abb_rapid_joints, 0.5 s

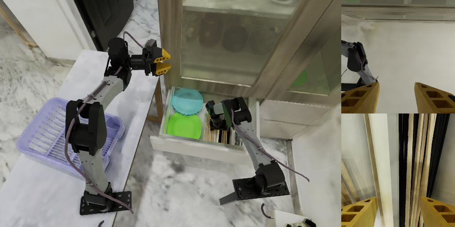R joints 8 188 123 -35 18 27, 407 -299 -346, -11 -33 -94, -26 -90 35, 50. L joints -16 120 94 30 80 -95, 440 20 291, -9 -100 0, 3 0 100, 42. Camera -87 43 860, 47 -2 -88, -9 -100 -2
T_ROB_R: MoveAbsJ [8.3,187.9,123.5,-35.3,18.5,26.6], vmax, fine, tool0;
T_ROB_R: g_MoveTo 50.4;
T_ROB_L: MoveAbsJ [-15.8,120.0,93.5,29.9,79.7,-95.1], vmax, fine, tool0;
T_ROB_L: g_MoveTo 42.3;

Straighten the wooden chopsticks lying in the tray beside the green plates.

T_ROB_R: MoveAbsJ [7.9,186.5,123.8,-35.6,19.3,26.6], vmax, fine, tool0;
T_ROB_R: g_MoveTo 49.9;
T_ROB_L: g_MoveTo 42.4;
